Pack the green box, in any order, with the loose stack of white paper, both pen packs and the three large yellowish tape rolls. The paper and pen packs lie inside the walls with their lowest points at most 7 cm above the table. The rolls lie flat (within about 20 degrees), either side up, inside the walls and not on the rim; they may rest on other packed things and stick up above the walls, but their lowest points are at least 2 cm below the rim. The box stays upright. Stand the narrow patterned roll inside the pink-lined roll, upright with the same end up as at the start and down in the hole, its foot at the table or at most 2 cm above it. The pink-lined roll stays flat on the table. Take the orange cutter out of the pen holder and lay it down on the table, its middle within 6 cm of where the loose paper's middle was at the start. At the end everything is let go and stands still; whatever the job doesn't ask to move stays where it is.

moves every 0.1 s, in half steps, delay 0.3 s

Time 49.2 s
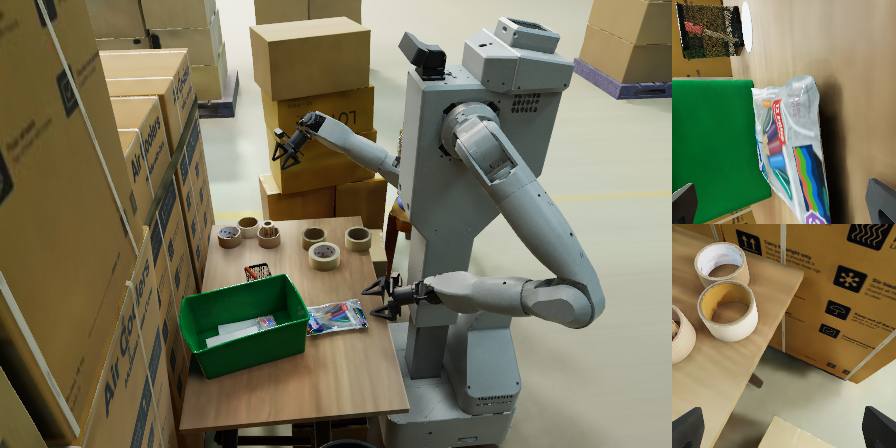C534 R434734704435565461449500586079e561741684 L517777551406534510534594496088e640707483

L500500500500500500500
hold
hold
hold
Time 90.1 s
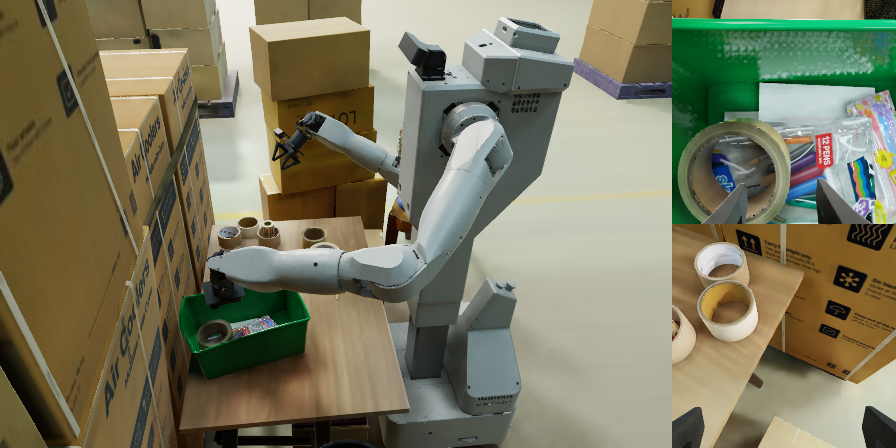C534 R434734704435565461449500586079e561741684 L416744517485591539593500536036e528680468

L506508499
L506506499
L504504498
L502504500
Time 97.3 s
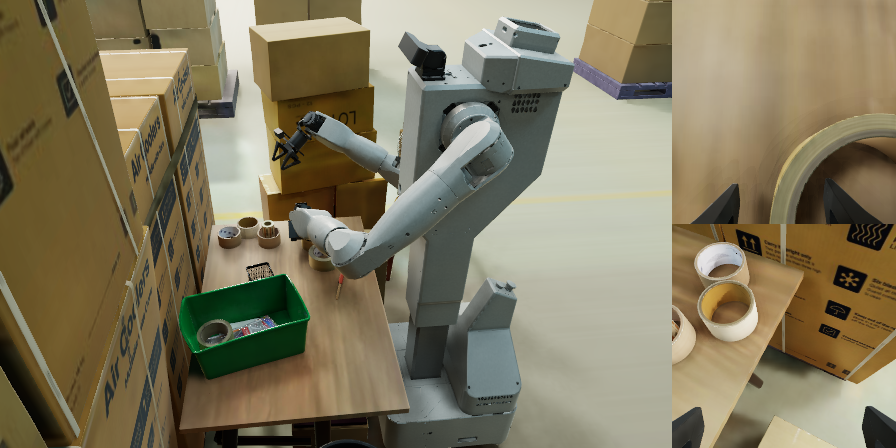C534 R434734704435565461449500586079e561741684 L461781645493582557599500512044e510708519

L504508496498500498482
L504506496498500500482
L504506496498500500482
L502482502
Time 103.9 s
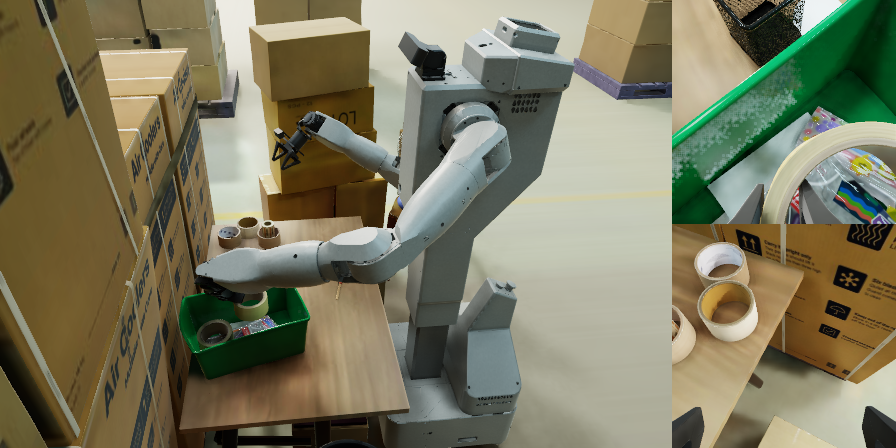C534 R434734704435565461449500586079e561741684 L425752530516581556595502470019e516675475

L510560501
L504550500
L504538500
L502528500
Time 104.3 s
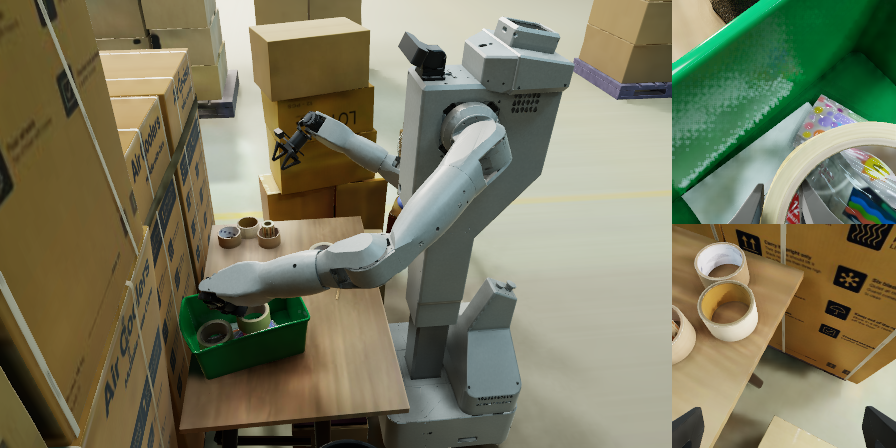C534 R434734704435565461449500586079e561741684 L426764530517581556595501469019e515681479

L502516498498500500518
L502510498498500498518
L504508496498500498516
L502508498
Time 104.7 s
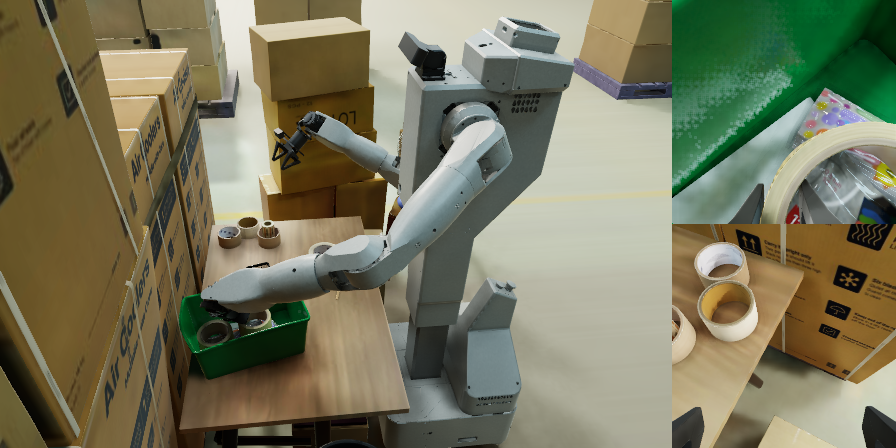C534 R434734704435565461449500586079e561741684 L426770530518581556595501469019e515684482

L504508498
L504506498
L504506498
L502478496
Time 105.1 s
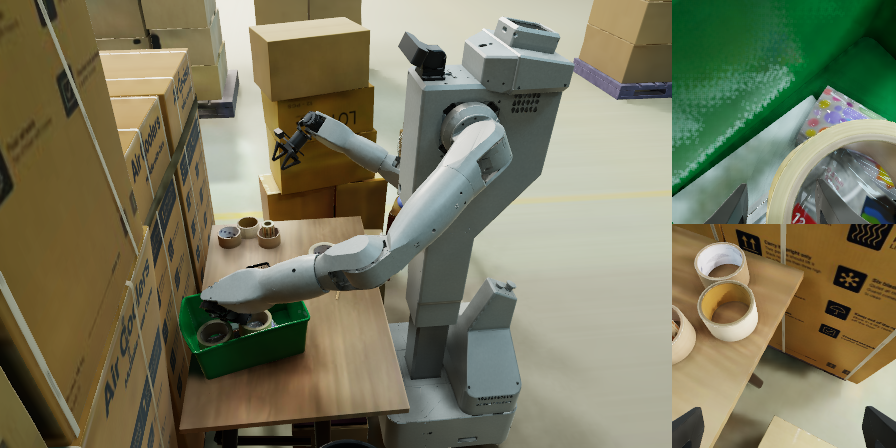C534 R434734704435565461449500586079e561741684 L425771530517581556595501469035e515684482

L501452492
L499424492
L491404489
L493398491
L496404496
L498418498
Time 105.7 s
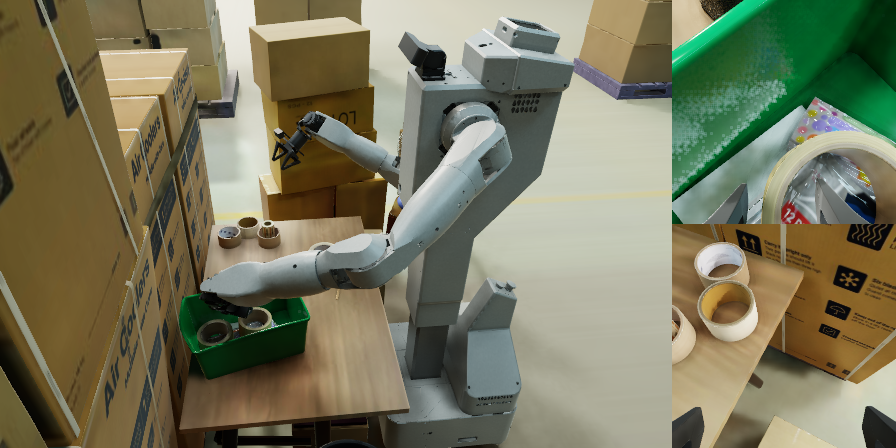C534 R434734704435565461449500586079e561741684 L427762530519582555595499468035e516681479

L500430498
L500460498
L500486498
hold
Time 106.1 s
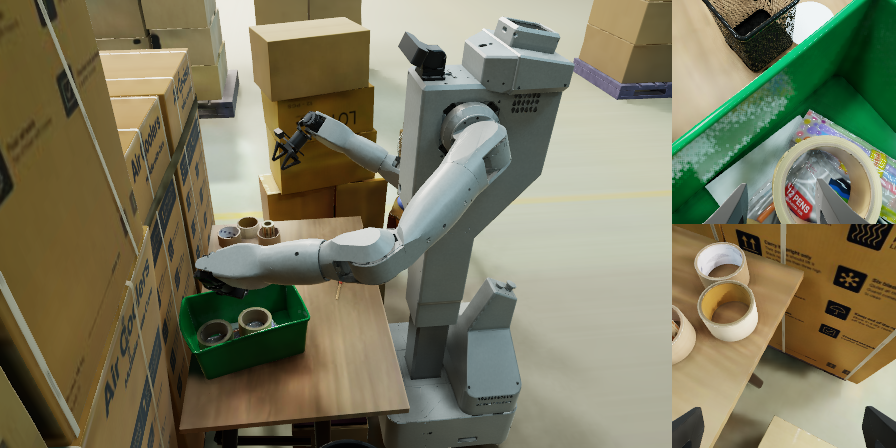C534 R434734704435565461449500586079e561741684 L426744530518582555595500469035e517673473

hold
hold
hold
hold
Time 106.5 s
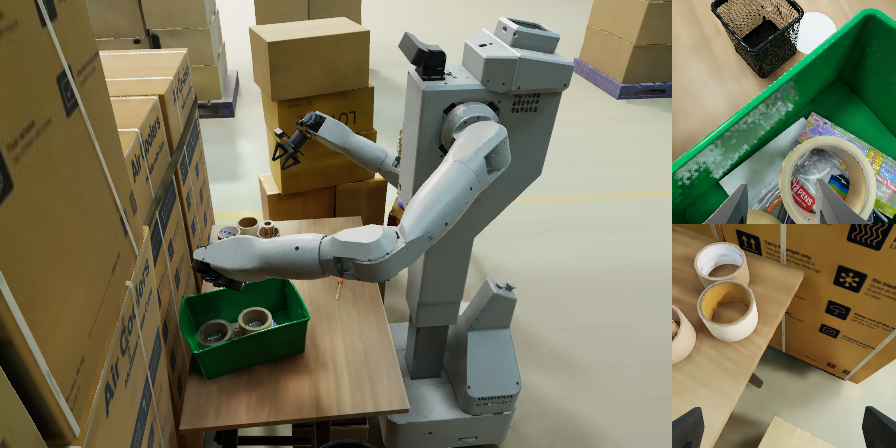C534 R434734704435565461449500586079e561741684 L425739530517582555595501468035e517671472

hold
L510502517500500500516
L520504535498500502516
L530508552498500502508
L534508556496500502500
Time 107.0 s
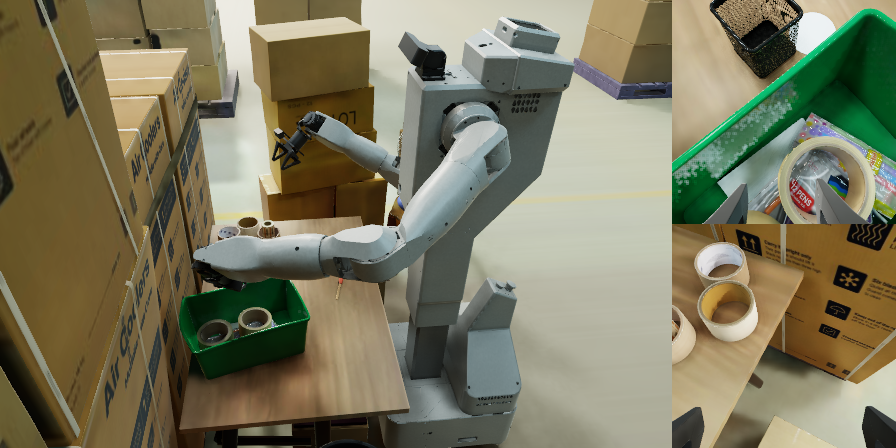C534 R434734704435565461449500586079e561741684 L425739530517582555595501469035e517671472

L534508558
L532508558496500502500
L532508558
L533508560496500502500
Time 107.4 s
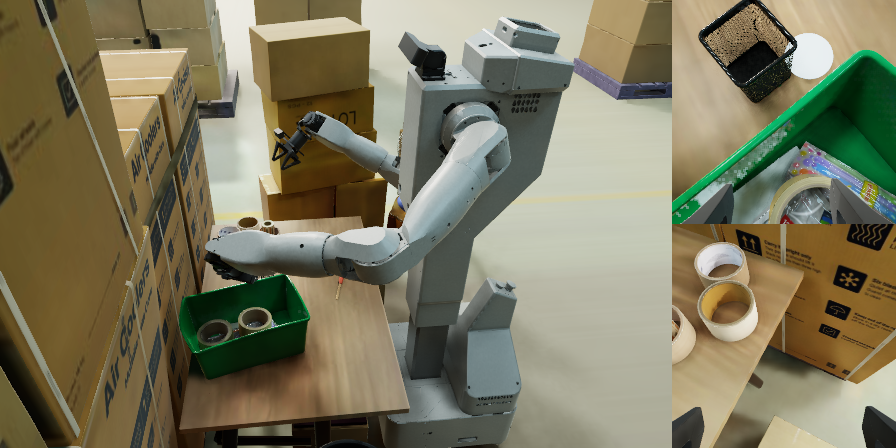C534 R434734704435565461449500586079e561741684 L431740541517583554595500470050e519671471

L533510560
L533508562496500504500
L533508562
L535508564498500502500
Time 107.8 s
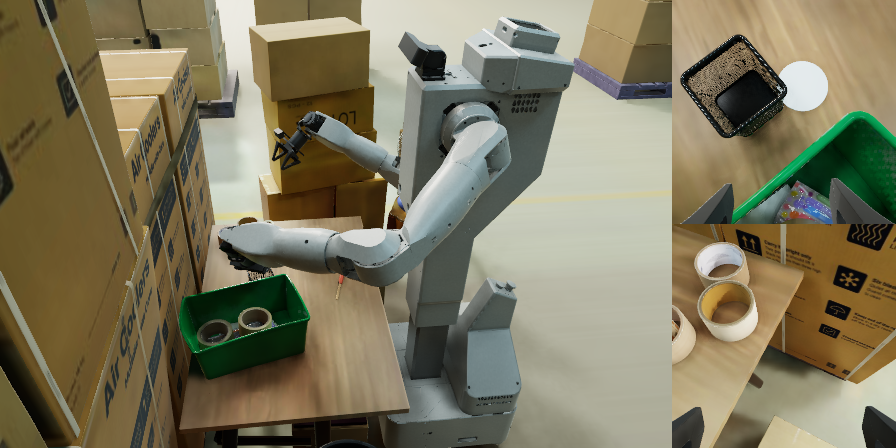C534 R434734704435565461449500586079e561741684 L437742552516584552596500471050e520672470

L533512564498498502500
L535516564496500502500
L533518564
L533516564498500504500
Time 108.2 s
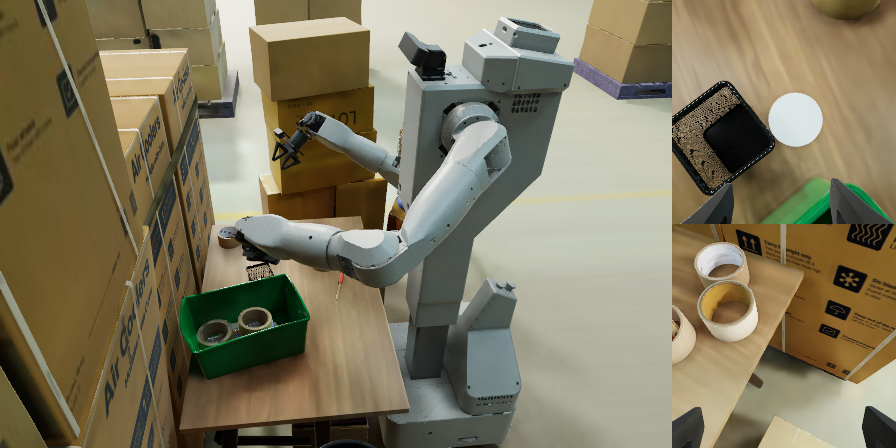C534 R434734704435565461449500586079e561741684 L444744564514585550596500473050e520674471

L531520562496500504500
L533522560
L531524564498500502500e493534527
L531526562498500504500e495538528
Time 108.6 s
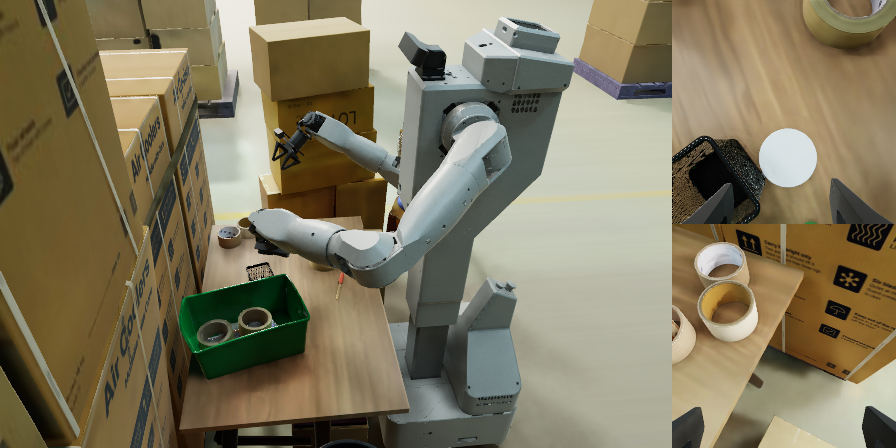C534 R434734704435565461449500586079e561741684 L450747575513586549597500474050e518677474

L537530565498500502500
L535530562
L531526564498500502500
L531526562496500504500
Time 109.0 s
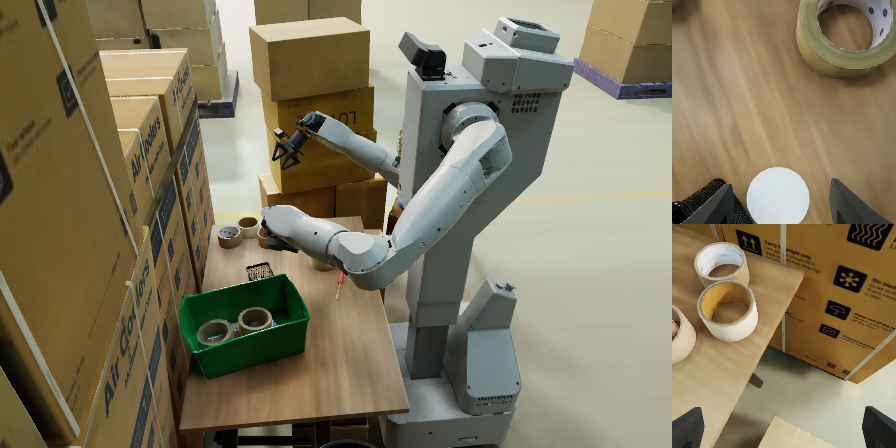C534 R434734704435565461449500586079e561741684 L457752587512588546597500475050e516683479

L533524564
L531522562498500502500
L518514540
L516512534
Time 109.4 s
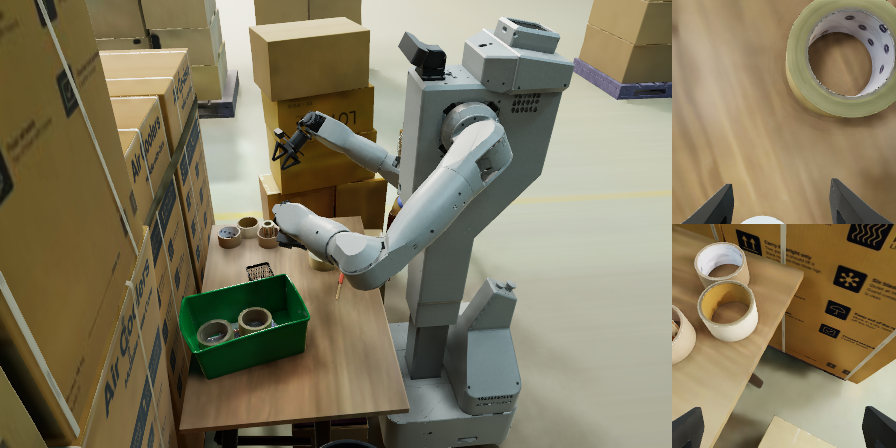C534 R434734704435565461449500586079e561741684 L463758599511589544597500476050e514688485

L513514530498500504500e501526522
L513514530e503528523
L517512530
L511508523
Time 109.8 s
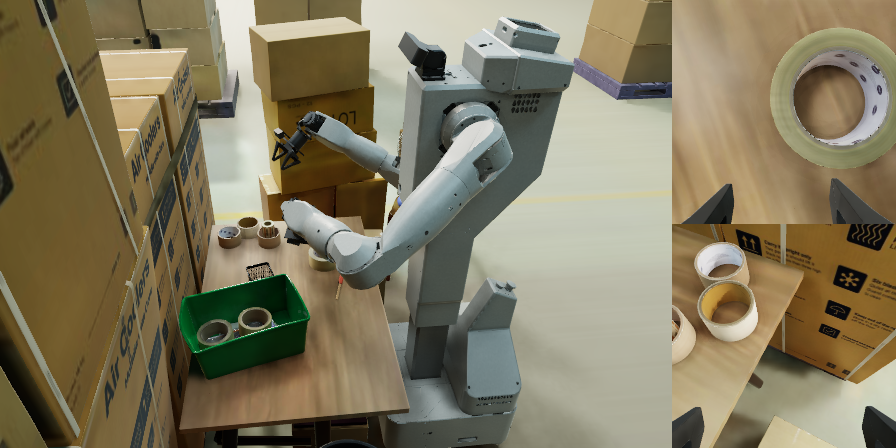C534 R434734704435565461449500586079e561741684 L468761607511590543597500476050e513692490

L506506519
L504504517
L504506517498500502500
L504506515
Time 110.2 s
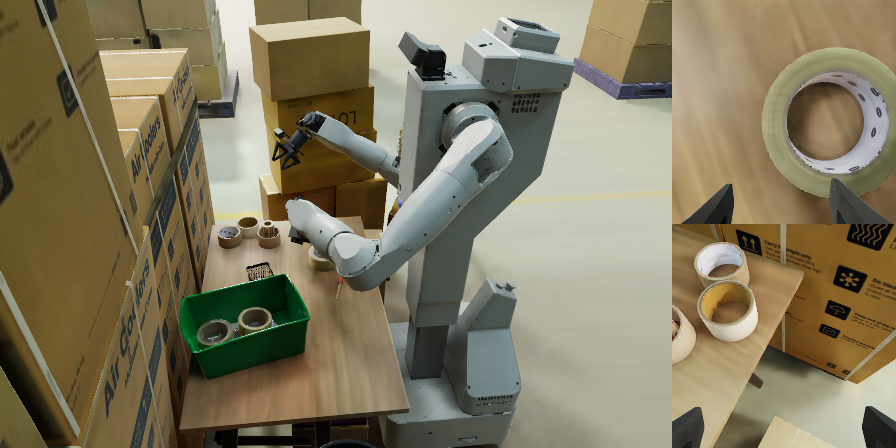C534 R434734704435565461449500586079e561741684 L470763611511590542597499476050e513695493

L502504516
L501504512
L499504506
L498502502
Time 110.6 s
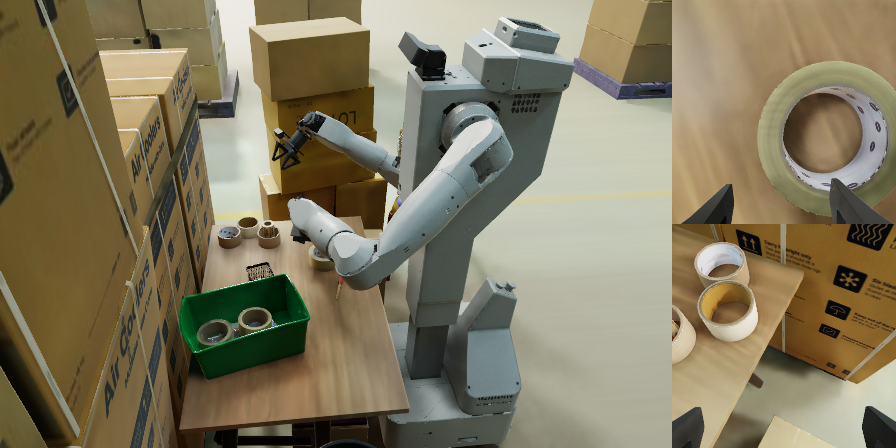C534 R434734704435565461449500586079e561741684 L472764614511590542597499476050e513696495

L496500502
L494500501
hold
hold
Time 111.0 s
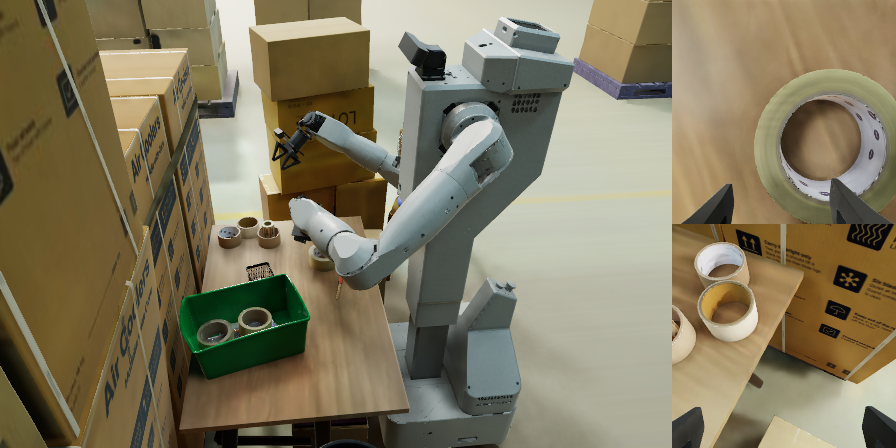C534 R434734704435565461449500586079e561741684 L472765615511590542597499476050e513697496

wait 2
L497518508
L496538516500498502500
L501552522
L513556528
L511554527
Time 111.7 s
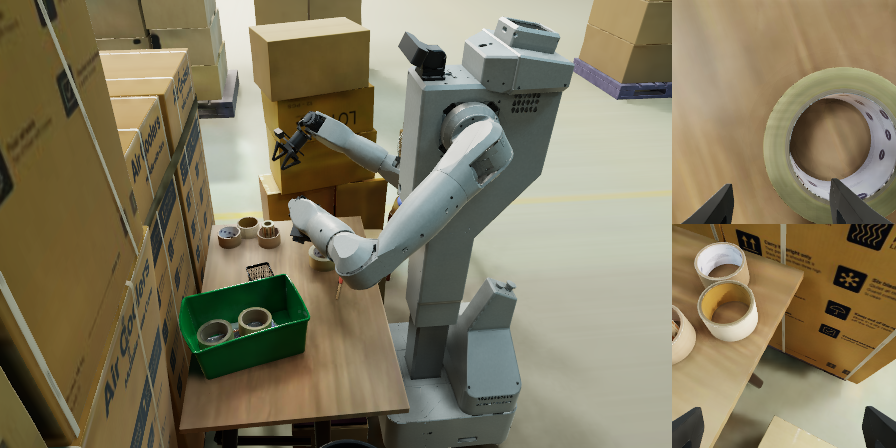C534 R434734704435565461449500586079e561741684 L470767616509591541597501477050e512698497

L507550525
L506538519
L507528513
L503512508500500500460e511518509
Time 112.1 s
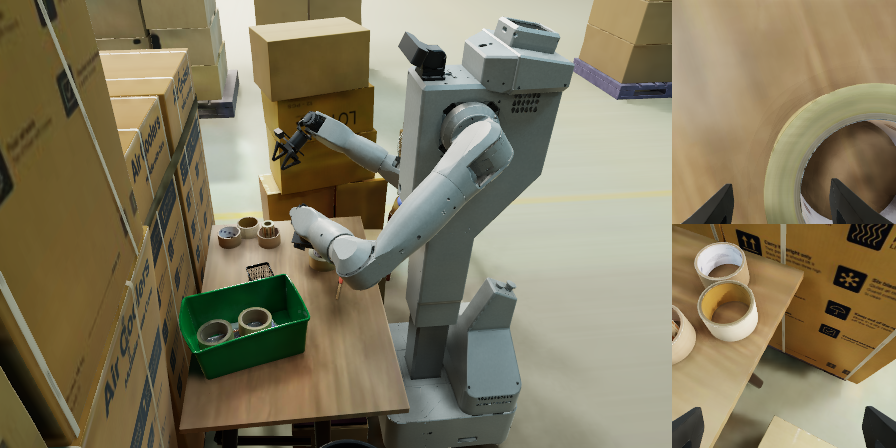C534 R434734704435565461449500586079e561741684 L471777620509591541597501477050e513703503

L502504504500500500460e509514505
L506502501500500498464
L504502500500500498475
L504502500500500498475
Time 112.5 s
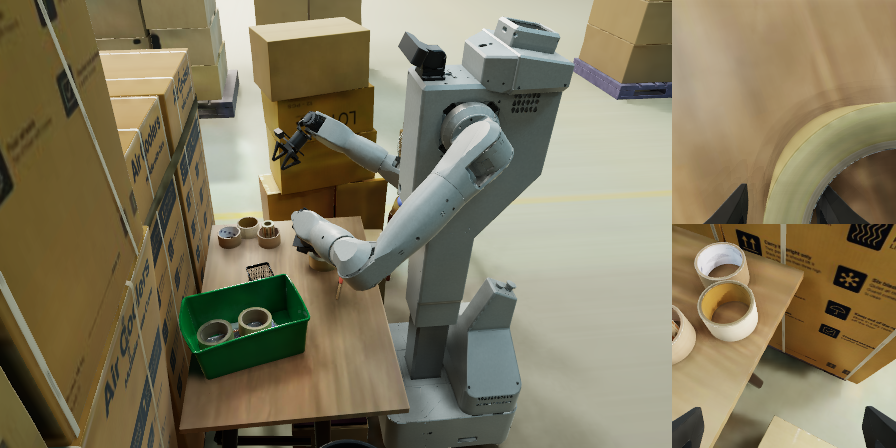C534 R434734704435565461449500586079e561741684 L471782623508591541597502477030e514706506

L502502498500500500475
L502478498
L502452498
L502428500
L494410503
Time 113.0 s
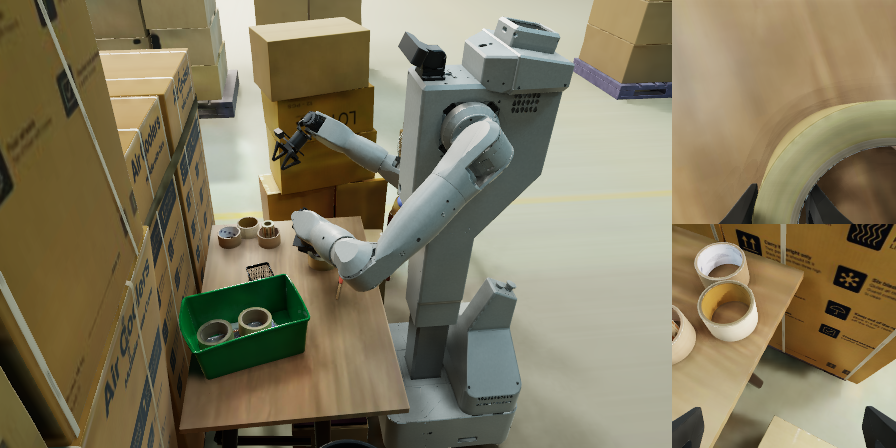C534 R434734704435565461449500586079e561741684 L471782623508591541597501477025e515707506

L483410504
L490420501
L498456500
L502480500
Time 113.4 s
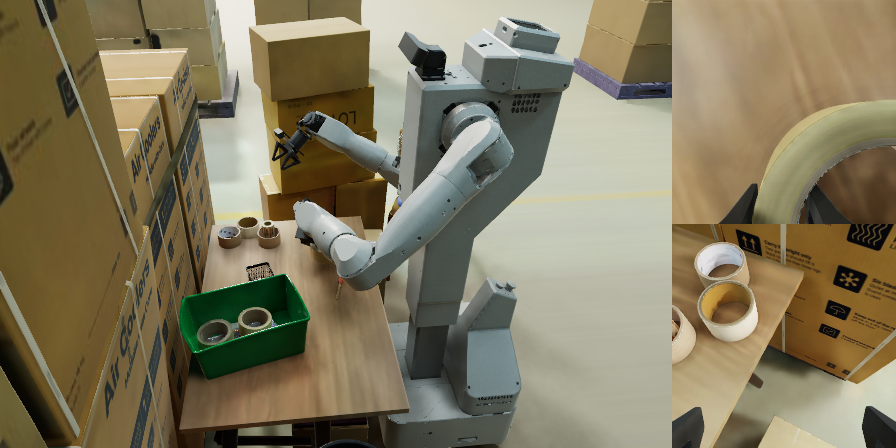C534 R434734704435565461449500586079e561741684 L474771623509591540597501477025e513703503

L500494502
L500494502
L500494502
L500494502
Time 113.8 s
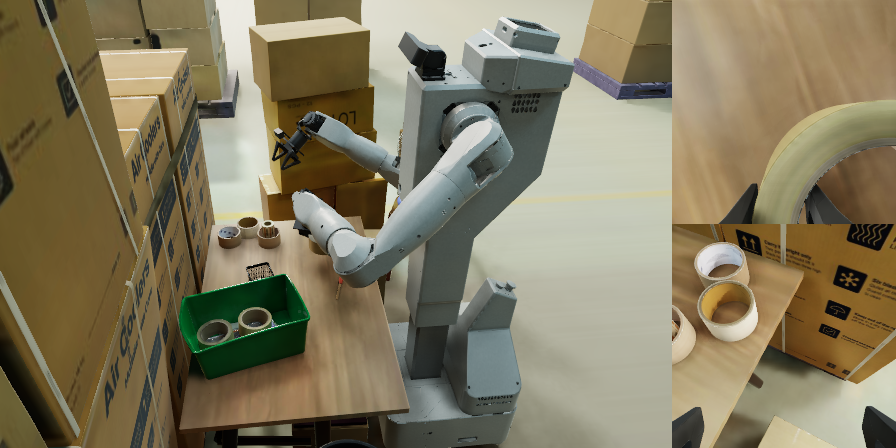C534 R434734704435565461449500586079e561741684 L473764623508591541597501477025e511700502

L500494502
L500494500
hold
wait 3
L492488485500498500490
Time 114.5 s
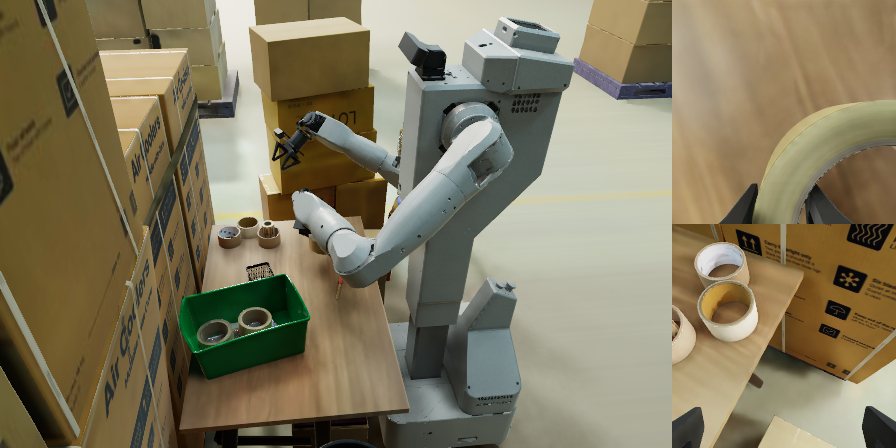C534 R434734704435565461449500586079e561741684 L473763623509591541597501477025e512700501

L483474472500494500490
L471462456500492500490
L464458448500490502490
L466458446498490502490
L470458448498490500490e497456459
L470458448500492500490e497452459
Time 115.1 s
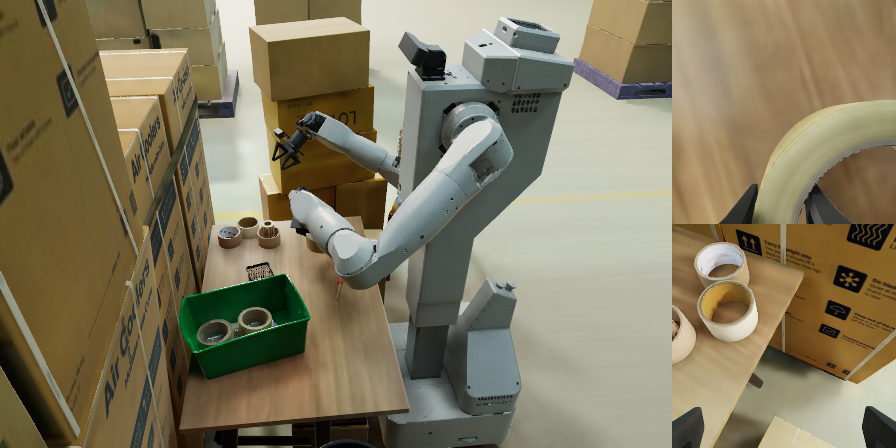C534 R434734704435565461449500586079e561741684 L470758617508590542598500481025e512697497

L464452448500492502490
L458456445500490504490
L464464444500490502490
L470474442498490500490
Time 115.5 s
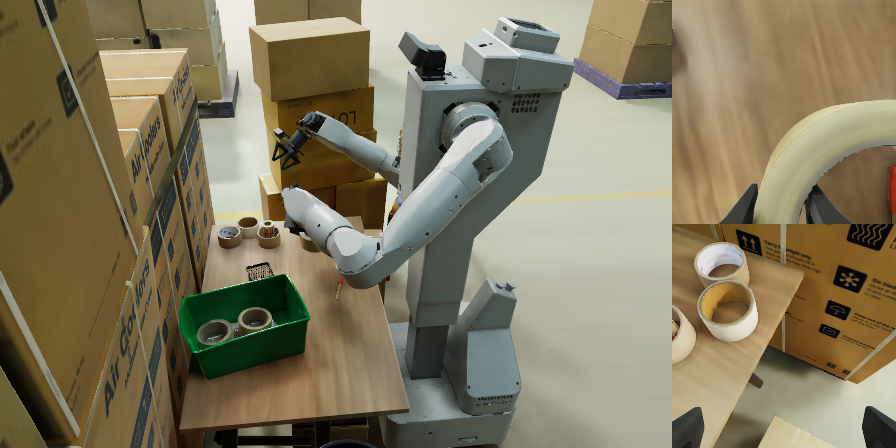C534 R434734704435565461449500586079e561741684 L465750607506591542599499487025e513690490

L468476442498490500490e506460464
L464480442500490502490e506456464
L457478439500490504490
L453484434500490504490
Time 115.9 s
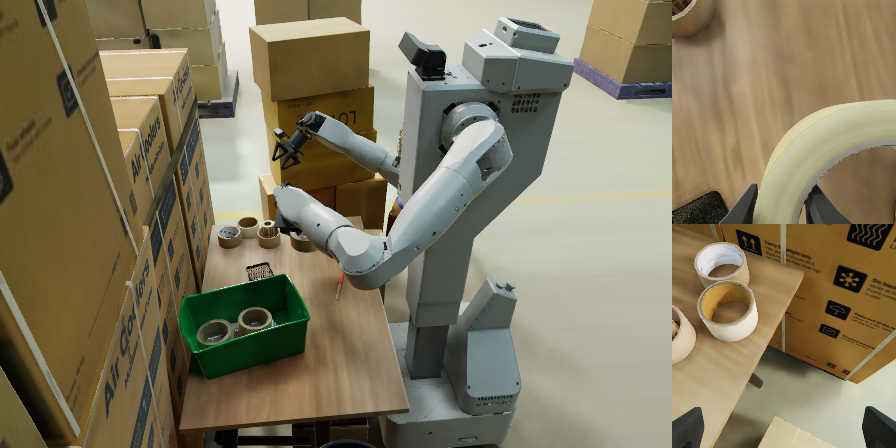C534 R434734704435565461449500586079e561741684 L458743597503591542600499494025e515685483

L457494433500490500490
L461500433500490500490
L461500435500490500490
L459498435500490500490e509470477
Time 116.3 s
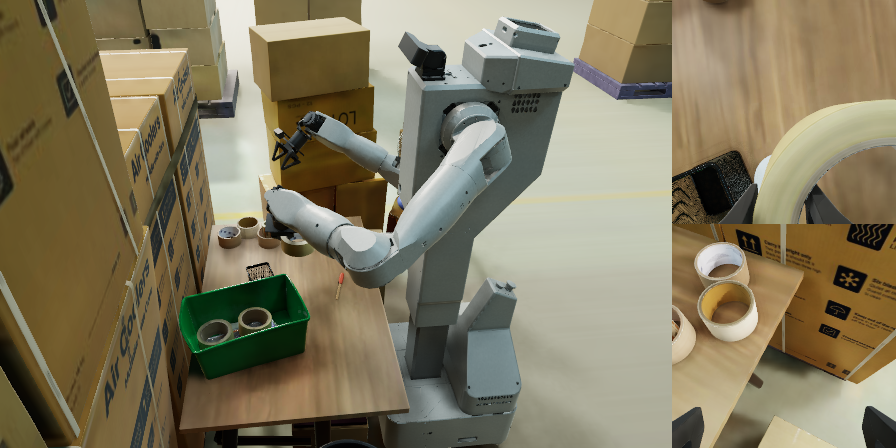C534 R434734704435565461449500586079e561741684 L451740585500591542600500500025e517679477

L459498435500490500490e506468479
L453490432500490504490
L453490434500490504490
L457496433498490502490
